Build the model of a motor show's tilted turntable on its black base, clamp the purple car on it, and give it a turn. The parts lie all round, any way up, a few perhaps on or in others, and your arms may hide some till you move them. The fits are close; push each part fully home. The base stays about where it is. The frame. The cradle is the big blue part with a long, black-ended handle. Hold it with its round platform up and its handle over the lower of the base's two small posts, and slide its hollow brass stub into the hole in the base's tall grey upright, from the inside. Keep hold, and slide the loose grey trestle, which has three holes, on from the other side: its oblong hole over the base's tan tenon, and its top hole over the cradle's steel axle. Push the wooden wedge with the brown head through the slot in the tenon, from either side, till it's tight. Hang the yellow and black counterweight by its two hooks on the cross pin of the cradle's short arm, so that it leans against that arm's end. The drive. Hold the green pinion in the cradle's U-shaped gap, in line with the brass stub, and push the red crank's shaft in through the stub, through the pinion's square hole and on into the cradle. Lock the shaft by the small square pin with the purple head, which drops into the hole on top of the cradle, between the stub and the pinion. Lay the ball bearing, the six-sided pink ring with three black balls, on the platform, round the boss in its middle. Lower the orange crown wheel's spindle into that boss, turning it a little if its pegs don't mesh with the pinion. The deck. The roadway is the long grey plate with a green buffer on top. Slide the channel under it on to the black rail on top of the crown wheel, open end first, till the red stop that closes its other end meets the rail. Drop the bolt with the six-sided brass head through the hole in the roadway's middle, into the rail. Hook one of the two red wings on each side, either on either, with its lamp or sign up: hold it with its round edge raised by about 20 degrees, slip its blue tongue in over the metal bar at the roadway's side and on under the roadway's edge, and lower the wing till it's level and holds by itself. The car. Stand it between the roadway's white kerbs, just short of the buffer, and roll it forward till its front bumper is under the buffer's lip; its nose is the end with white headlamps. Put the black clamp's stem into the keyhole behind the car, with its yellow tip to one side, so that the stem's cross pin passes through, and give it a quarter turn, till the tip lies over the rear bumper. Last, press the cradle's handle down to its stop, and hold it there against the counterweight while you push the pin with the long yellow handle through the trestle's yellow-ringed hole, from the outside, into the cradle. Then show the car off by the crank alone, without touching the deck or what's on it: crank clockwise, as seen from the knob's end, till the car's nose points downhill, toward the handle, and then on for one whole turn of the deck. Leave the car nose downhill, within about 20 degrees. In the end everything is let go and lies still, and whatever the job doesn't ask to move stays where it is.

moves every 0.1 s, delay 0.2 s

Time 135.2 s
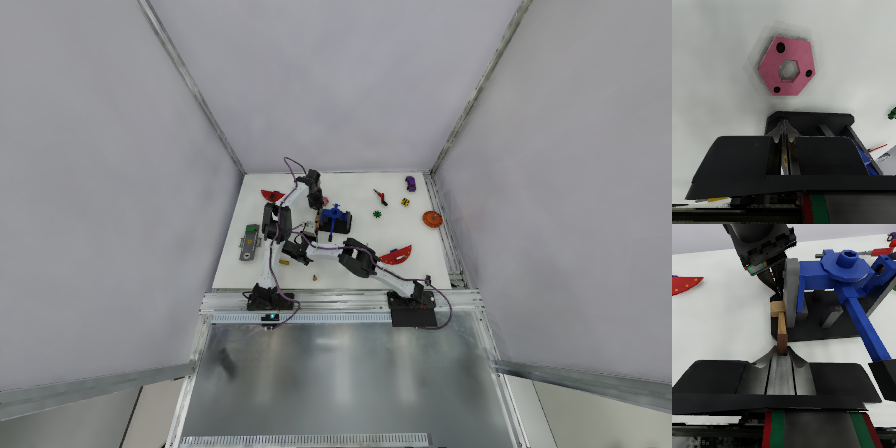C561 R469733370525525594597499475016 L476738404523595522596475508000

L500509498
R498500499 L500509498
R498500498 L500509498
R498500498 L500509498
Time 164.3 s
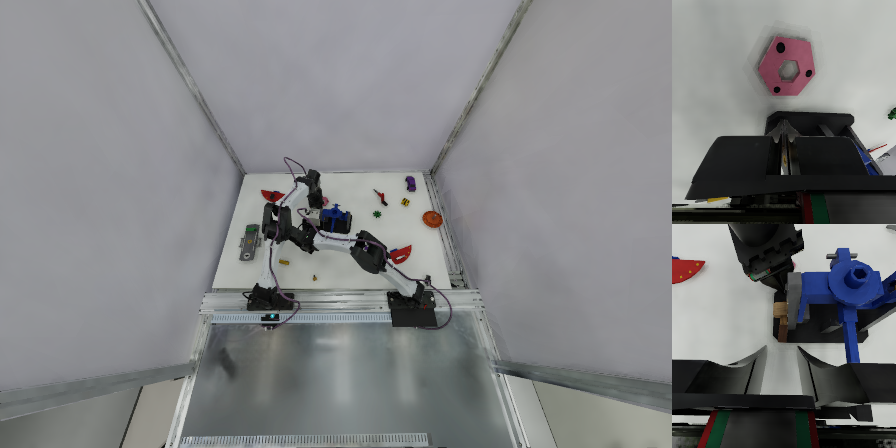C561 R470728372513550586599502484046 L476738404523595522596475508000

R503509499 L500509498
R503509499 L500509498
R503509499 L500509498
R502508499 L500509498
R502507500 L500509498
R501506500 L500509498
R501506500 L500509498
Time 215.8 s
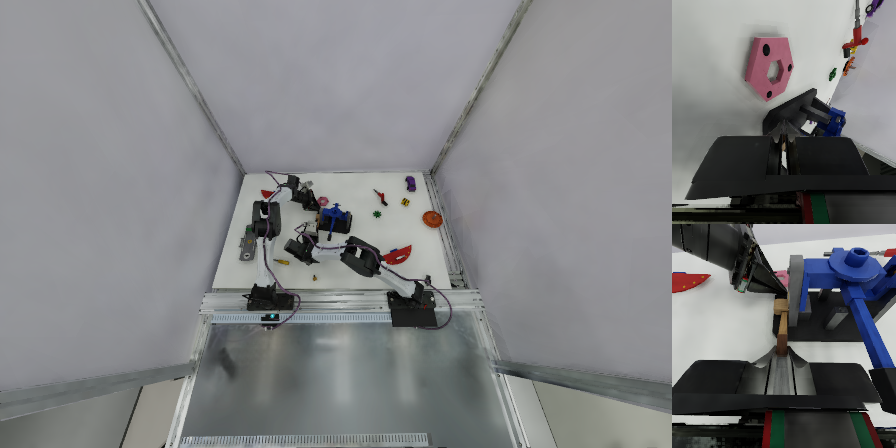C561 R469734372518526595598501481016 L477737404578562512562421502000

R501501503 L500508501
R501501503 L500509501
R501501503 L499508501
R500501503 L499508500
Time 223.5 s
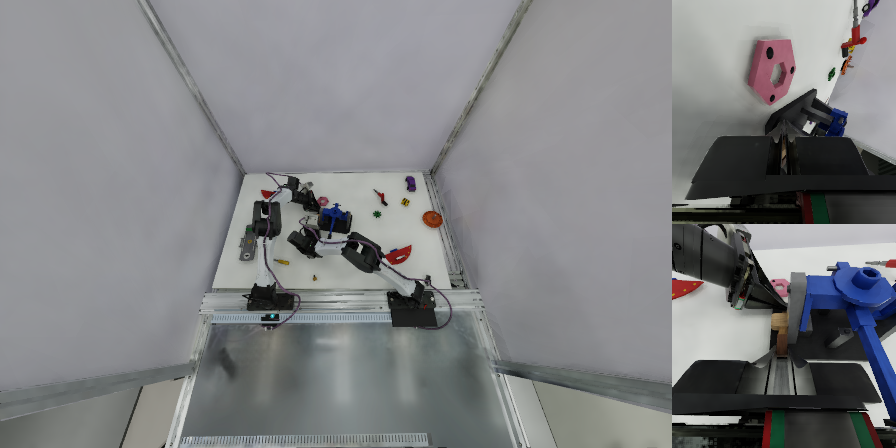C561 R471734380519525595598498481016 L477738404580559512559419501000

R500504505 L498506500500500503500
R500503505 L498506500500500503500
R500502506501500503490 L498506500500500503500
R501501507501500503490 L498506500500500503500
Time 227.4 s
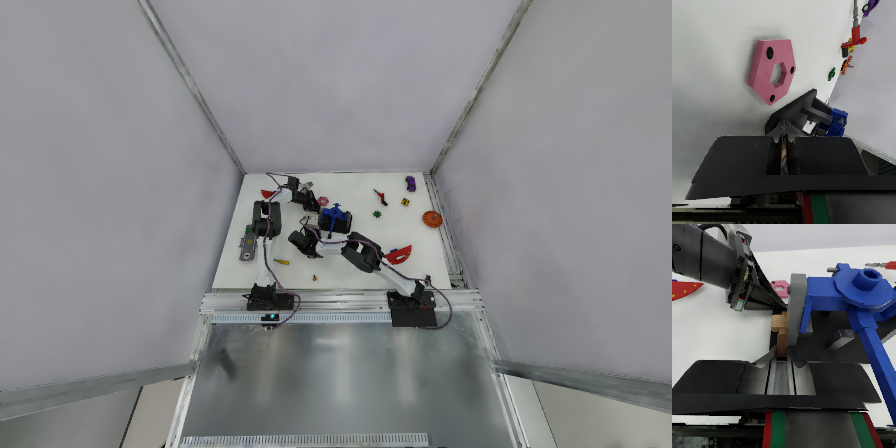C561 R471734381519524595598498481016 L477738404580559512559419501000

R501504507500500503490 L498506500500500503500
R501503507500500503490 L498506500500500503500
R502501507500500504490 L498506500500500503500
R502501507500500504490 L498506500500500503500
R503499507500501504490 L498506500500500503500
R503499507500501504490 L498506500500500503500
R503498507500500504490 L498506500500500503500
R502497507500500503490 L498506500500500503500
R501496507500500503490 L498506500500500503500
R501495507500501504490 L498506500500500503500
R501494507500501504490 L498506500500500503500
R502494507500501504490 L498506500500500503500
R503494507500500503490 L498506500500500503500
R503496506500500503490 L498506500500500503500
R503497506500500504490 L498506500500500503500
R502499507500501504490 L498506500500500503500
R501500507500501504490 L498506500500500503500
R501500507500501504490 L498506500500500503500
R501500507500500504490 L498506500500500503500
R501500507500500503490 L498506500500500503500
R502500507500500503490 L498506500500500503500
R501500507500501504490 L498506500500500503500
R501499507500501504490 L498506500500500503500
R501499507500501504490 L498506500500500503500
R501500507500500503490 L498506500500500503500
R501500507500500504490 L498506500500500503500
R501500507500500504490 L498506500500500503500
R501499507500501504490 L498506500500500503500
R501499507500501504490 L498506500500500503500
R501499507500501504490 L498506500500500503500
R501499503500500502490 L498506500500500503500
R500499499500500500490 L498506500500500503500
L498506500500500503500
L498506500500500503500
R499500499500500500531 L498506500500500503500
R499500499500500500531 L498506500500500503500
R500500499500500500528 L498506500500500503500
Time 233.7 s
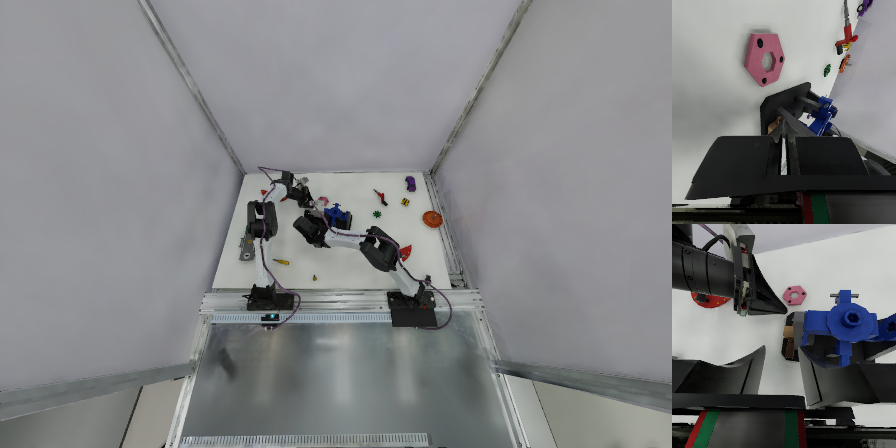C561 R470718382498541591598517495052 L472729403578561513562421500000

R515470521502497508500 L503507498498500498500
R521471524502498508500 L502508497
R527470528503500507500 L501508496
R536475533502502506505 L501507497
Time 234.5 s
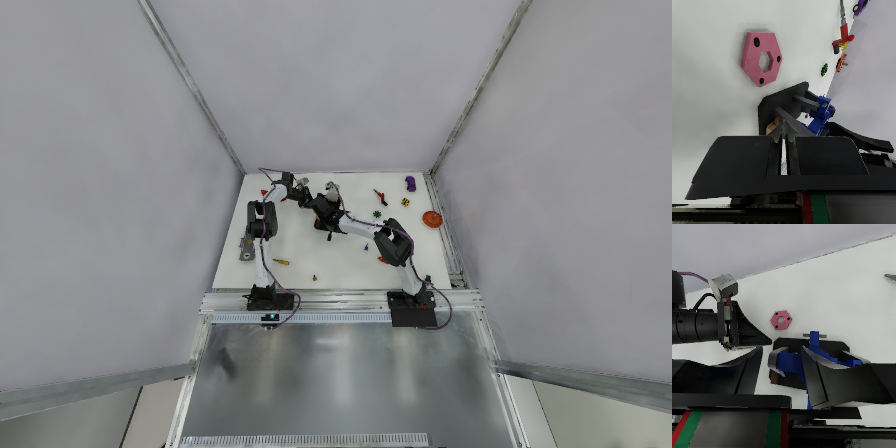C561 R485710397498544590597523491061 L472729403580559513560420501000

R529485516501501502500 L500504499
R532484516501501502500 L500504499
R533484516501501502500 L499504500
R540486517500503502505 L499504500
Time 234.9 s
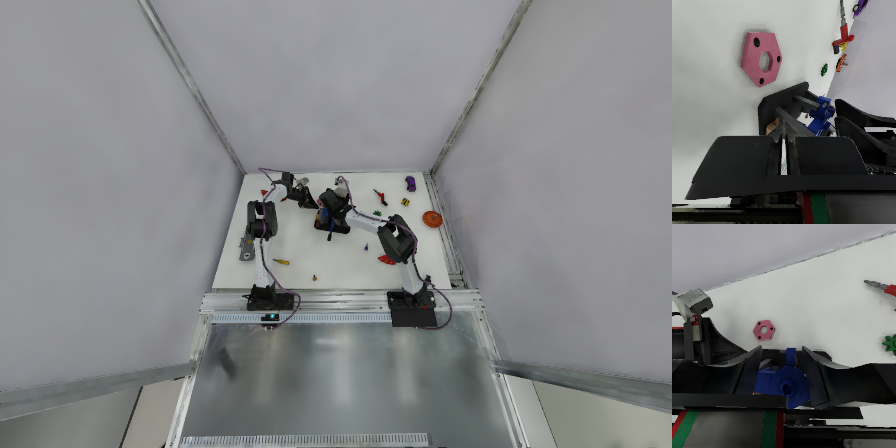C561 R496713404504546589597520485063 L472729403580559513560420500000

R542487518499503501505 L500504499
R540488515499503501500 L500502499
R542488514499503501500
R543488513499503501500
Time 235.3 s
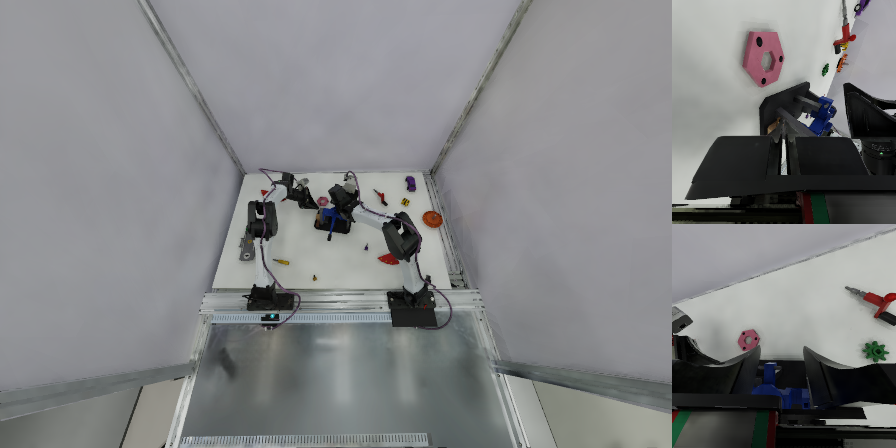C561 R507714409509549587596518479067 L472730403580559512560420501000

R545489512499503501500
R532486508
R532488507500501502500
R533488506500501502500
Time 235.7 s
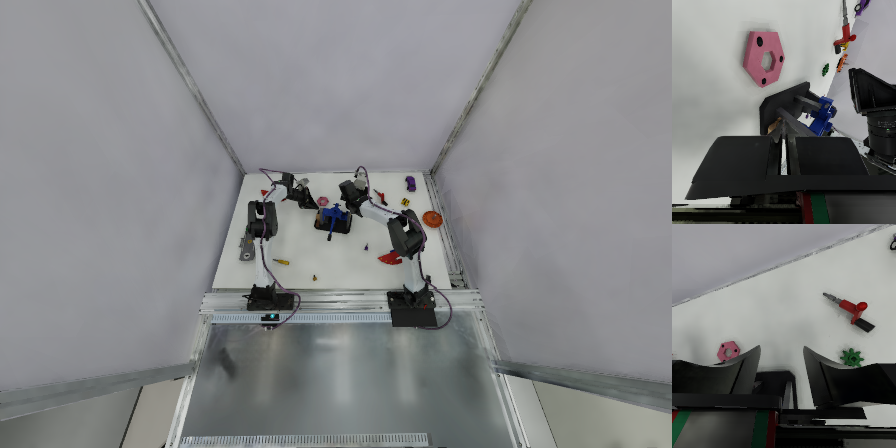C561 R520716413516552584595515472067 L472730403580559512560420501000

R541489507500502502500
R532487506
R536488506501503502500
R535488504500502502500
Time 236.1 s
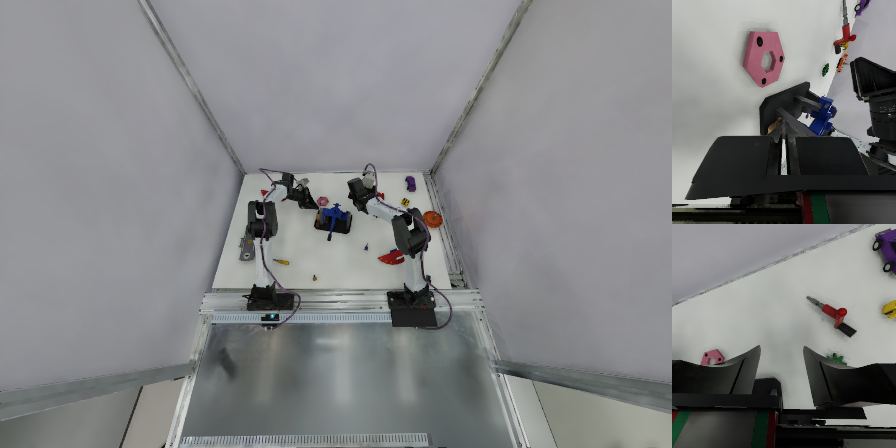C561 R531718415520556581594513467067 L472730403580559512560420501000

R541490504499503501500
R531489502
R535489502500503501500
R535491500500502502500
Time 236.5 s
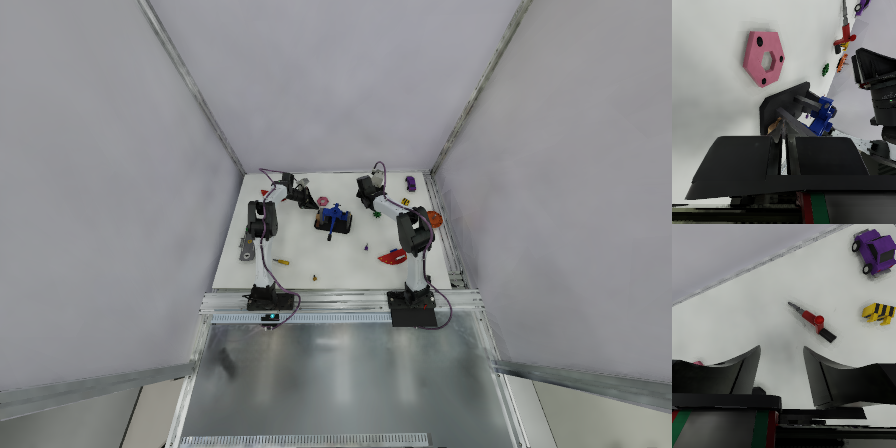C561 R542719417525558577592511462067 L472730403580559512560420501000

R541493499499503502500
R532491499
R535491498500503501500
R535492497500503501500
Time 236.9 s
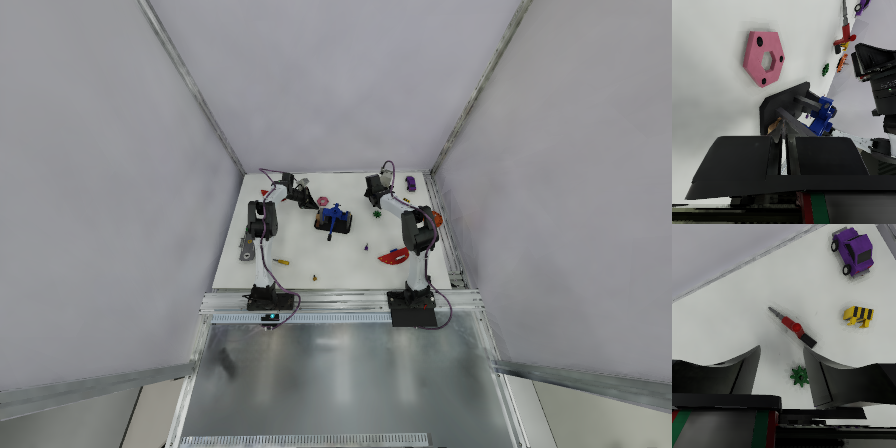C561 R553722417530562573590508456067 L472730403580559512560420501000

R535493495500503501500
R539495494499503502500
R544495493498505501500
R534492495500503502500
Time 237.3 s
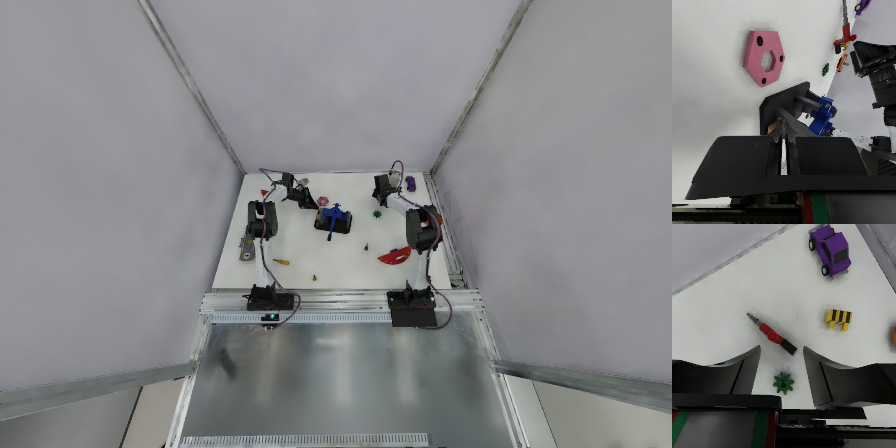C561 R563725416535565568587505451067 L472730403580559512560420501000

R531493493500503501500
R527494492500502502500
R527495491499502502500
R526493493500502502500
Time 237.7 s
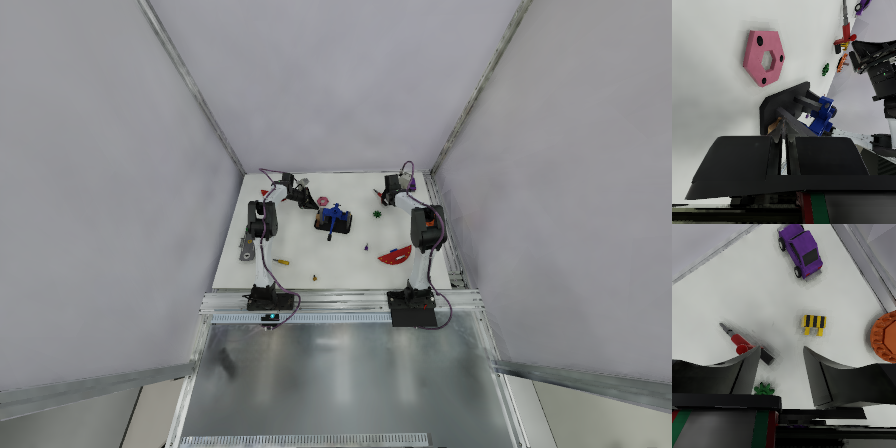C561 R575727414539568562584502445067 L472730403580559512560420501000

R519491495
R514491496502500501500
R511491496502500501500
R511490497
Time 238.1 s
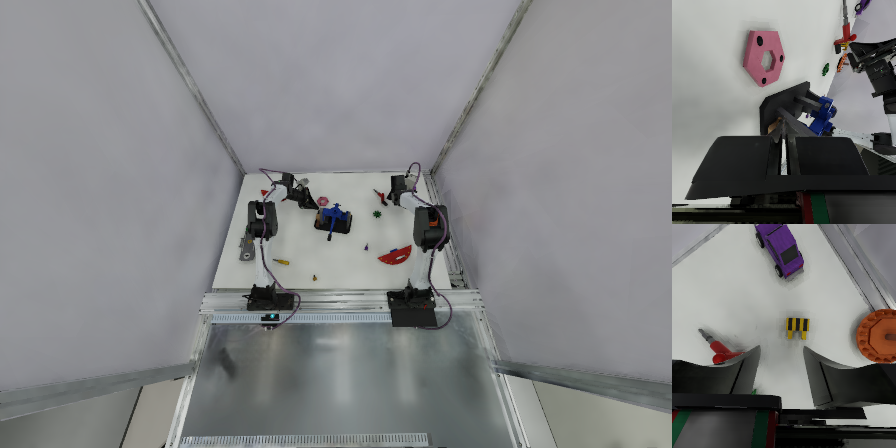C561 R582729412542570558581500442067 L472730403580559512560420501000

R513490497502500502500
R513490497
R512490497502500502500
R511490497
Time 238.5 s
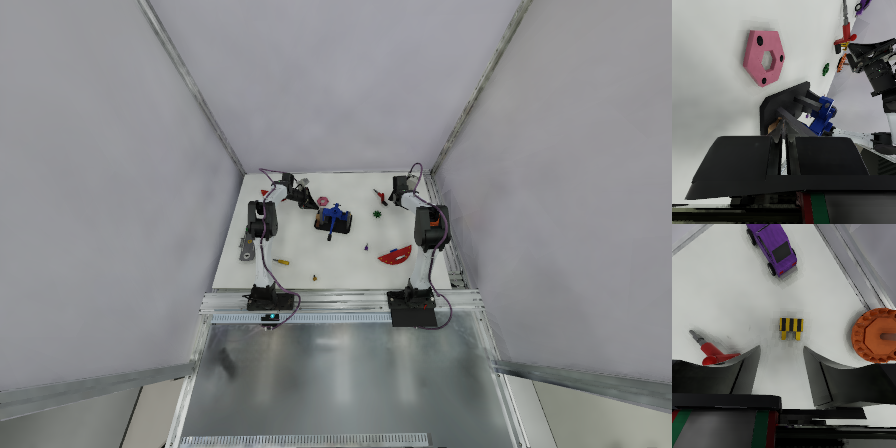C561 R585730411543571556581498441067 L472730403580559512560420501000

R508490498503500501500
R505489499503499501500
R503488500504499501500
R503488500504499501500
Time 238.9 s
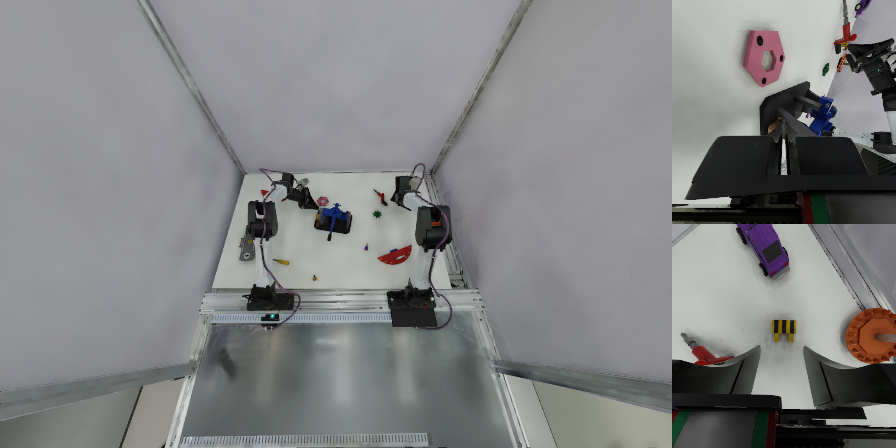C561 R587731410543572554580498440067 L472730403580559512560420501000

R503488500504499501500
R503488501504499501500
R503488502504499501500
R502488504504499501500
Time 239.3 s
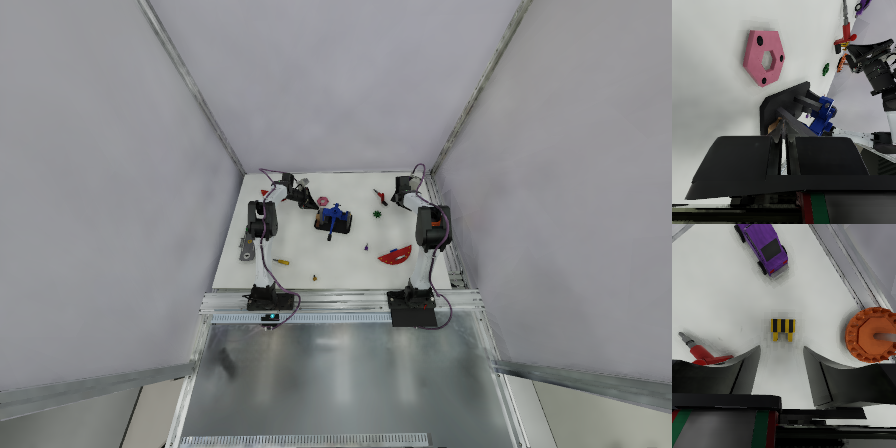C561 R588731409543572554580497440067 L472730403580559512560420501000

R500492504504499501500
R499497504
R499501502
R499502502
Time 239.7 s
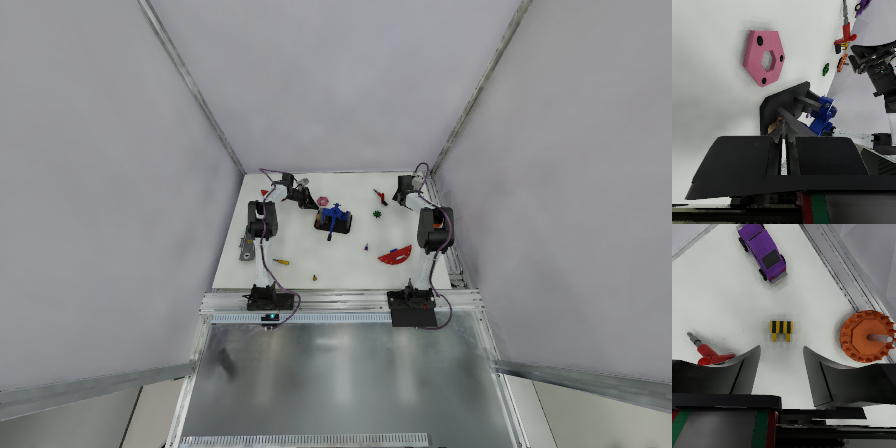C561 R588728410542571556580500440067 L472730403580559512560420501000

R500502501
R500502500
R500502500
R500503499
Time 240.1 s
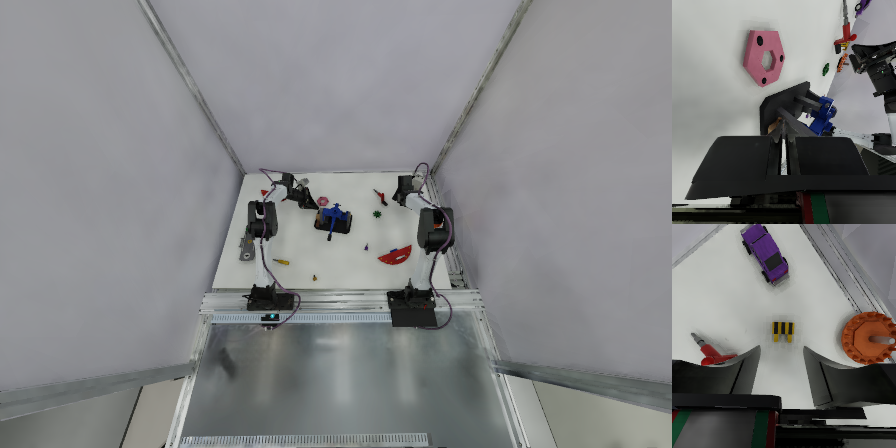C561 R588727410541570558581501441067 L472730403580559512560420501000

R500503499
R500502499
R500502499
R500502499
R503507503499501500500
R506511507
R508515510499502500500
R509518513499503500500
R507513513
R505506515
R505501516503501500500
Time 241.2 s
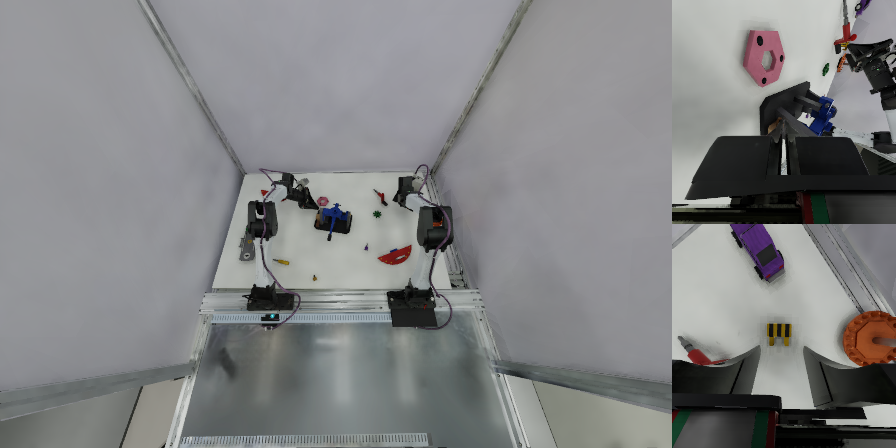C561 R590732410542572555580499440067 L472730403580559512560420501000

R505499516503501500500
R505501516
R505504514
R504504514
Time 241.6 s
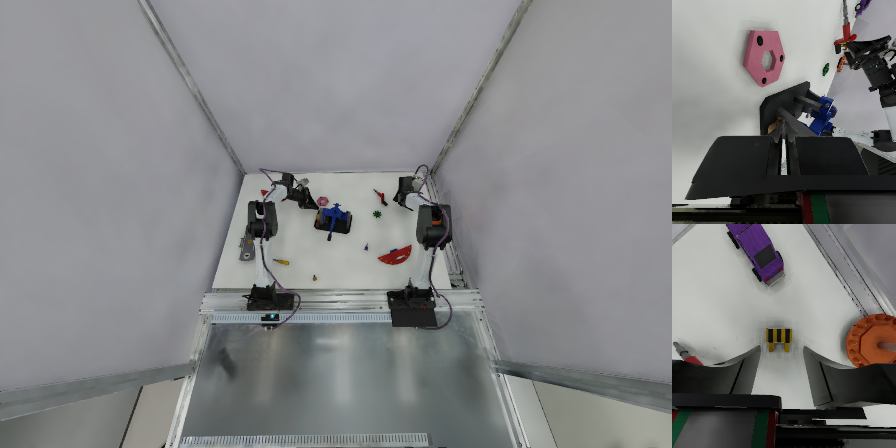C561 R591734412543572555579499439067 L472730403580559512560420501000

R504504513
R504503513
R503502513
R503501513
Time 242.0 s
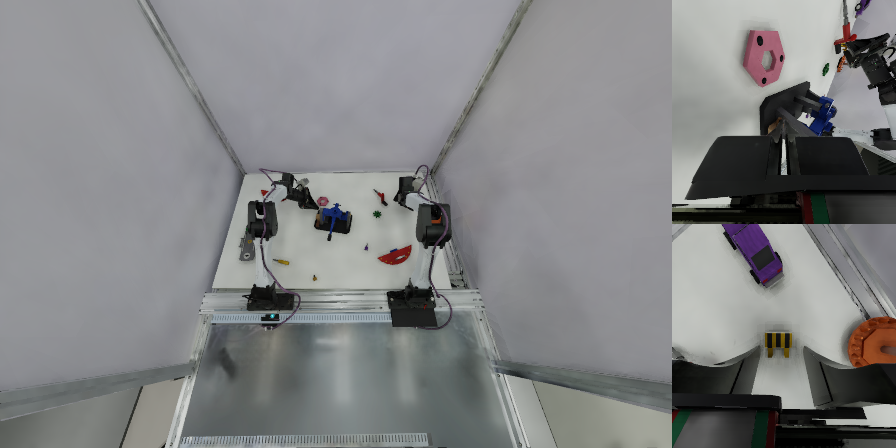C561 R592736413543572554579499438067 L472730403580559512560420501000

R502501512
R501500511
R501499510502500500489
R501499510502500500489
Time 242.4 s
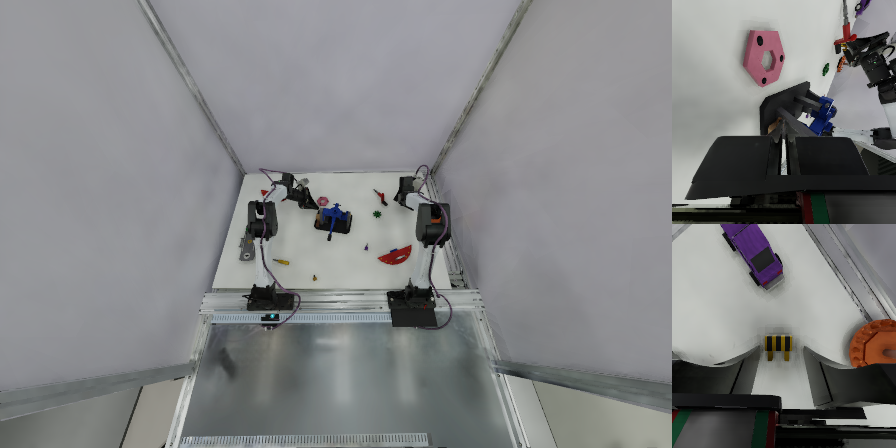C561 R593736414543572554579499438067 L472730403580559512560420501000

R501499510502500500492
R501499508
R501500504
hold
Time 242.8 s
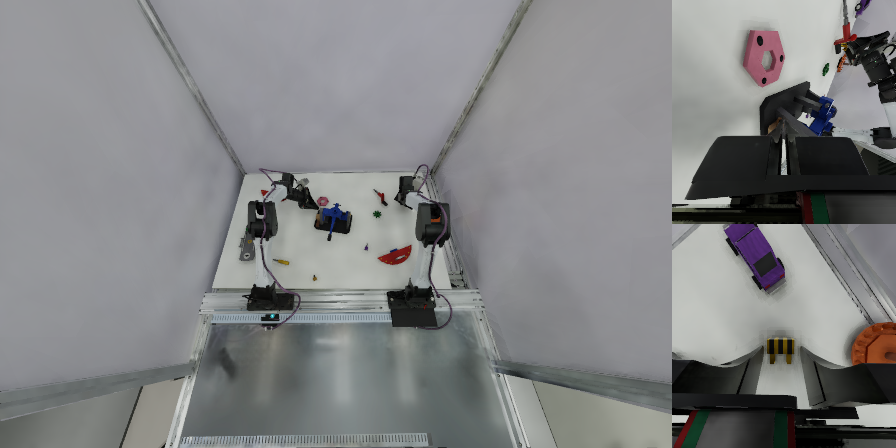C561 R593736416543571555579500438057 L472730403580559512560420501000

R500500501500500500460
R500500500500500500460
R500500500500500500460
R500500500500500500462
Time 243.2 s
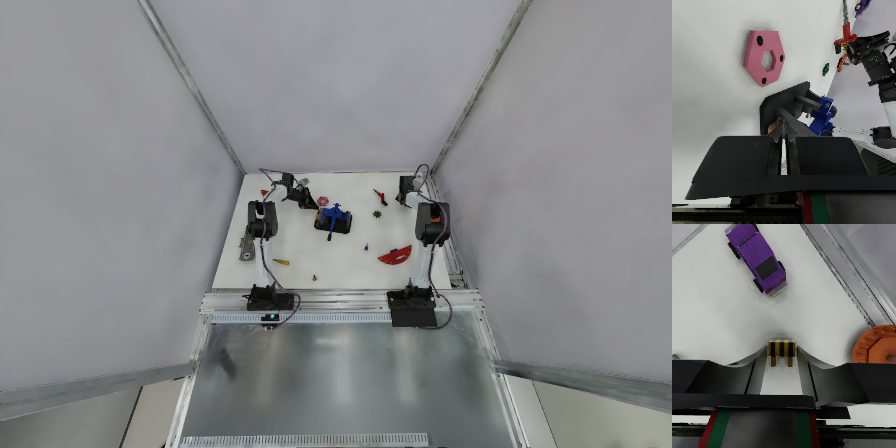C561 R593736416543571556579500438043 L472730403580559512560420501000

R500500500500500500462
R500500500500500500462
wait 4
R500490500
R500479500
R492464499500499500490
R484448499501498499490
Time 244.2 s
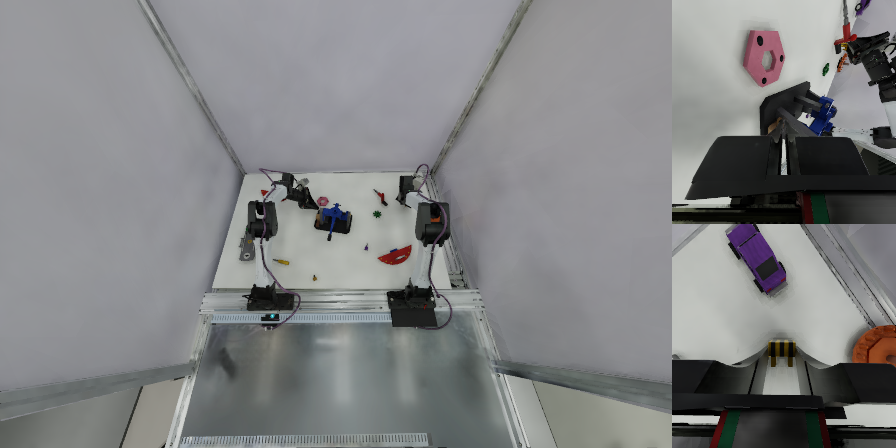C561 R593736416543571555579500438040 L472730403579560512560420501000

R472444498502496498490
R462442497504495498490
R455441496505495498490
R466449497506497498490
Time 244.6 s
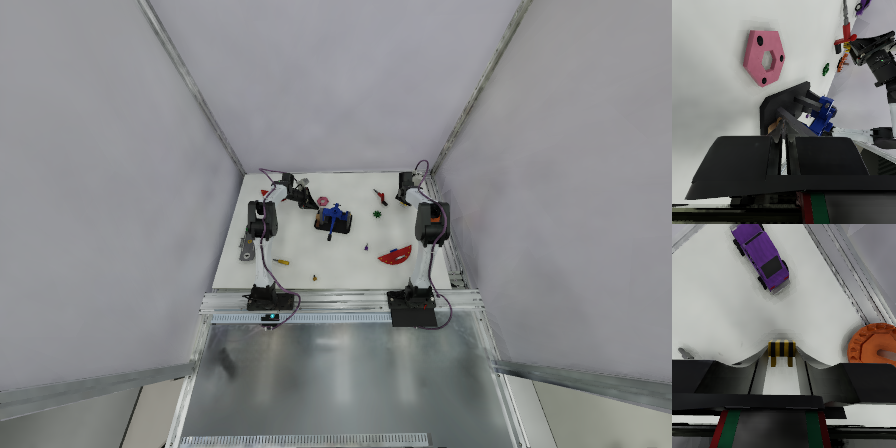C561 R590732416541574553580498441040 L472730403579560512560420501000

R470453496506499497490
R472455495506500497490
R467454494506500496490
R474454496507501497490
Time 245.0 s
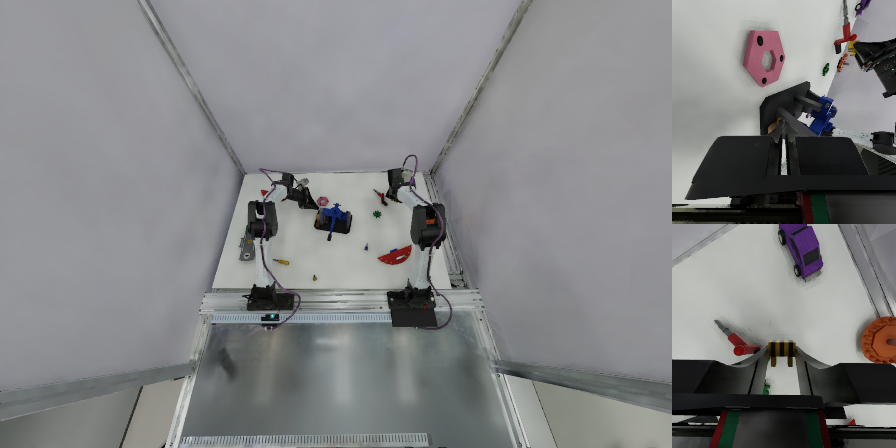C561 R576725415536574556586497449040 L472730403579560512560420501000

R468454496508500497490
R468454495508500497490
R464453494508500497490
R473456496508501497490
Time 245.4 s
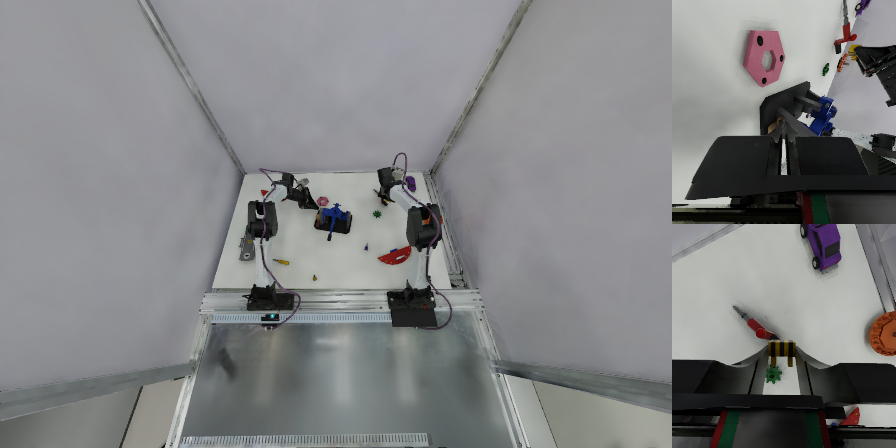C561 R565722414534574557588495454040 L472730403579560512560420501000

R470458496508500498490
R470461494507500497490
R465462493507500497490
R474466495507501497490
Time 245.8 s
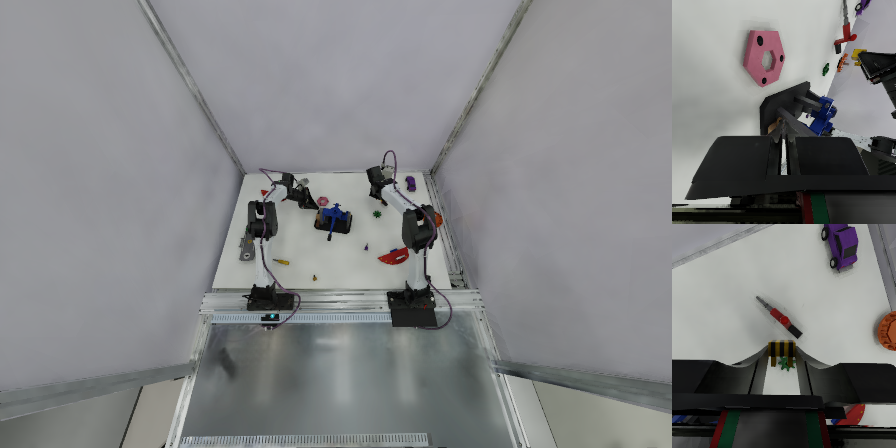C561 R553717413532573561591495459040 L472730403579560512560420501000

R470471494506500497490
R471478493504500496490
R466479493504500496490
R475483495504501496490
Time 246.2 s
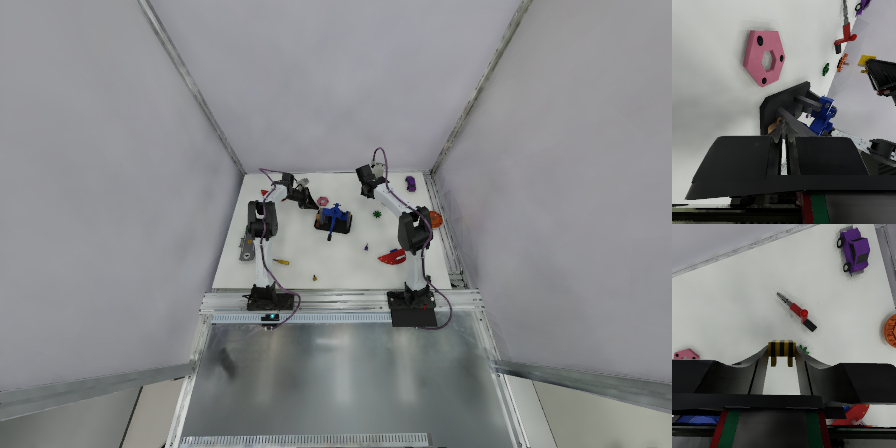C561 R541711412529571565593496464040 L472730403579560512560420501000

R471486493503500496490
R470487492503500496490
R465485493504499495490
R474485494504500496490
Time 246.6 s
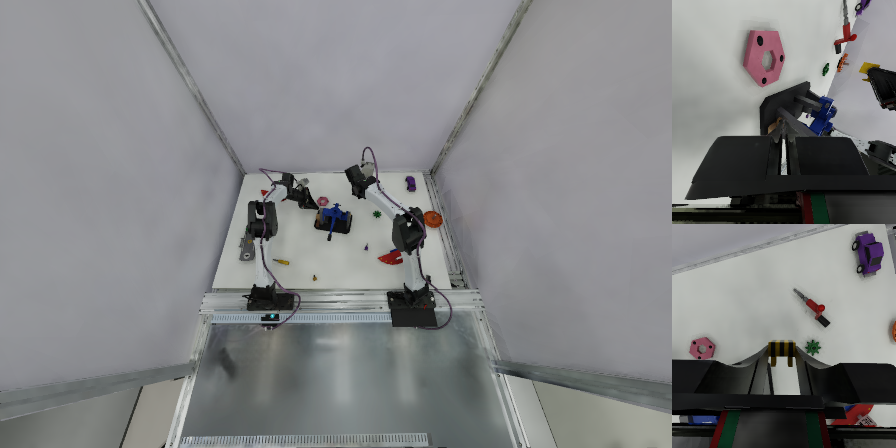C561 R530708411526570567595495469040 L472730403579560512560420501000

R471486492504500496490
R472487493504500496490
R466487494505499495490
R476488495505501495490
